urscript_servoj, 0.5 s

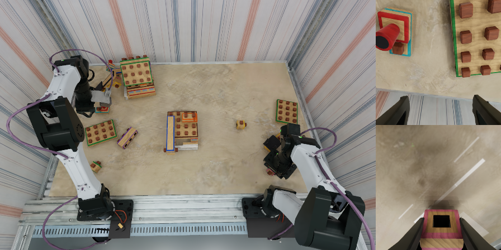R joints -12 62 31 -58 1 34, 136 -338 31, 1 -1 -100, -73 -68 0, 30. L joints 10 120 105 -74 -12 89, 391 417 105, -3 22 -98, -98 -21 -1, 59. Camera -113 -6 845, 49 0 -87, -2 -100 -1
servoj([-0.2136, 1.0870, 0.5339, -1.0062, 0.0090, 0.5971]) # right
rq_move(170) # right
servoj([0.1830, 2.0957, 1.8252, -1.2957, -0.2094, 1.5472]) # left
rq_move(90) # left

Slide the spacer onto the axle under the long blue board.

servoj([-0.0313, 1.1923, 0.6875, -1.0527, 0.0146, 0.6840]) # right
rq_move(255) # right
rq_move(88) # left
